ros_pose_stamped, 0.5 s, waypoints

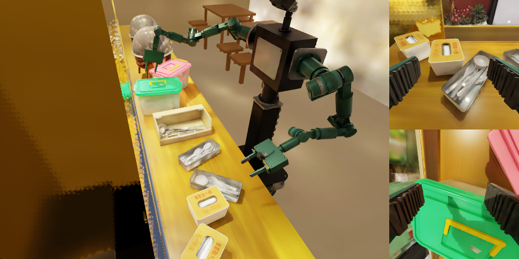R 641 -617 277, 30 -1 -95, -95 -8 -30, 70. L 352 475 213, 92 2 -40, 1 -100 -1, 80. Camera 802 1058 1012, -23 -74 -63, -95 30 0
right_pose: {position: {x: 0.6411, y: -0.6173, z: 0.2768}, orientation: {x: -0.726, y: 0.671, z: -0.116, w: 0.098}}
right_gripper: {position: 0.0697}
left_pose: {position: {x: 0.3518, y: 0.4752, z: 0.2134}, orientation: {x: -0.836, y: -0.003, z: -0.549, w: 0.009}}
left_gripper: {position: 0.0800}

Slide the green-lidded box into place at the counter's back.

right_pose: {position: {x: 0.6537, y: -0.6562, z: 0.2670}, orientation: {x: -0.659, y: 0.736, z: -0.126, w: 0.091}}
right_gripper: {position: 0.0699}
left_pose: {position: {x: 0.3518, y: 0.4753, z: 0.2134}, orientation: {x: -0.836, y: -0.002, z: -0.548, w: 0.009}}
